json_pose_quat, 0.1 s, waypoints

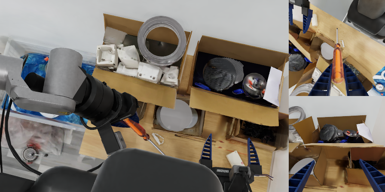R 243 -217 145, 96 13 -26, 12 -99 -5, 102. L 227 56 225, -6 -48 -88, -54 75 -38, 23. Camera 120 -5 1146, 19 4 -98, 23 -97 0
{"right": {"position": [0.243, -0.217, 0.145], "rotation": [0.056, -0.792, -0.035, -0.607], "gripper": 0.102}, "left": {"position": [0.227, 0.056, 0.225], "rotation": [0.098, 0.266, -0.931, 0.230], "gripper": 0.023}}

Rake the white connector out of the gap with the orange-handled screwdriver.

{"left": {"position": [0.215, 0.063, 0.202], "rotation": [0.133, 0.337, -0.898, 0.252], "gripper": 0.000}}
